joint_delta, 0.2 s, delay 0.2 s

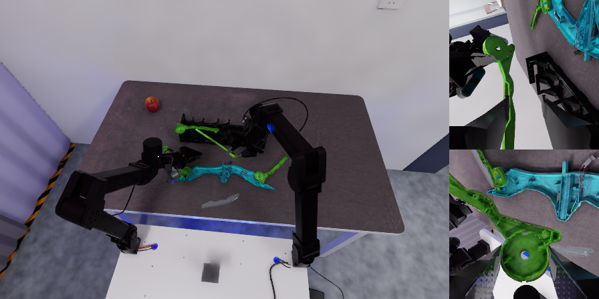R joints 21 120 108 -77 -42 19, 333 -49 165, -25 63 -74, -3 -76 -64, 45. L joints -15 85 34 27 48 123, 320 91 160, 39 -88 -26, 13 34 -93, 34. Camera -180 -47 941, 57 4 -82, 7 -100 0

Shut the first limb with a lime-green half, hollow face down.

R500491464493414530488 L479595445844500402500
